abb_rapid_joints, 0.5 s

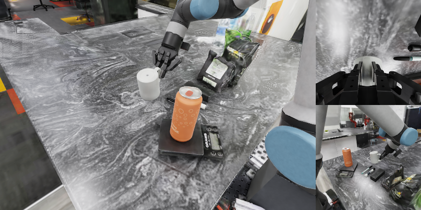R joints -212 -66 105 -109 -62 52, 553 -52 71, 0 56 -83, -100 -1 -1, 17. Camera 210 454 427, 42 -63 -65, -80 -59 5
MoveAbsJ [-212.3,-66.1,105.1,-108.7,-61.7,51.8], vmax, fine, tool0;
g_MoveTo 17.2;

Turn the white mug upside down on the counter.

MoveAbsJ [-216.1,-60.3,102.0,-100.7,-55.4,43.2], vmax, fine, tool0;
g_MoveTo 0.5;
